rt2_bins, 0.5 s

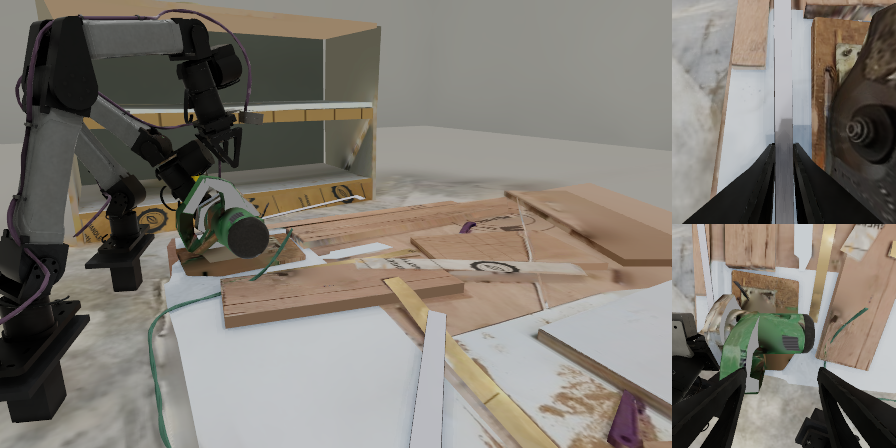R 281 61 245, 27 12 -95, 38 -92 -1, 64. L 223 242 47, 52 19 -84, 35 -94 1, 15. Camera 371 -874 381, 14 95 -29, 99 -15 0

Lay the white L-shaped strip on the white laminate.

0 126 155 120 125 135 131 76 118 120 119 129 128 127 221
